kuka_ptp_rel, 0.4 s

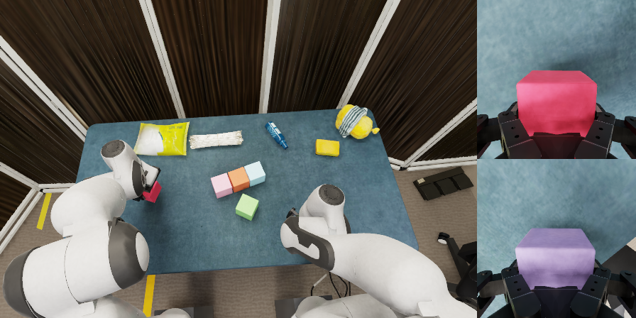R joints 10 -19 -8 -173 6 151 -1, 287 -227 88, -6 9 -99, -74 -67 -2, 66. L joints 4 12 7 -136 -2 147 80, 500 348 94, 0 1 -100, -92 38 0, 66. Camera 67 -1 1129, 46 -2 -89, -8 -100 -2

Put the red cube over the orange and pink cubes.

R: PTP_REL {A1 0.00, A2 -0.24, A3 0.06, A4 -0.10, A5 -0.01, A6 -0.10, A7 0.09}
R: GRIP(53.6)
L: PTP_REL {A1 -0.03, A2 -0.01, A3 -0.01, A4 -0.15, A5 0.04, A6 0.14, A7 0.00}
L: GRIP(52.9)
